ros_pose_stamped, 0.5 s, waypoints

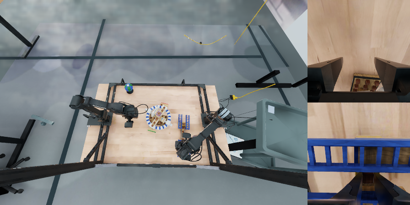R -224 -212 73, 0 0 -100, 99 -11 0, 13. L -4 204 75, 0 -26 -97, 100 -2 1, 55. Camera -290 22 1046, 41 1 -91, 2 -100 0
right_pose: {position: {x: -0.2245, y: -0.2118, z: 0.0735}, orientation: {x: -0.746, y: -0.665, z: -0.001, w: 0.003}}
right_gripper: {position: 0.0131}
left_pose: {position: {x: -0.0044, y: 0.2045, z: 0.0752}, orientation: {x: 0.707, y: 0.695, z: -0.091, w: 0.095}}
left_gripper: {position: 0.0548}

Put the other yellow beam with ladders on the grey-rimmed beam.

right_pose: {position: {x: -0.2245, y: -0.2133, z: 0.0660}, orientation: {x: -0.744, y: -0.669, z: 0.006, w: -0.006}}
right_gripper: {position: 0.0000}
left_pose: {position: {x: -0.0046, y: 0.2045, z: 0.0753}, orientation: {x: 0.707, y: 0.695, z: -0.091, w: 0.095}}
left_gripper: {position: 0.0552}
